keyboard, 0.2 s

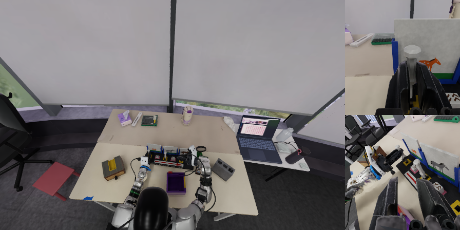R 69 822 392, -85 34 41, 53 47 71, 22. L -144 926 473, 13 -1 99, 99 -1 -13, 10. Camera 1019, 2 74 67, 100 -3 0

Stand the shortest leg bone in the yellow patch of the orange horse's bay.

L> f7 x10
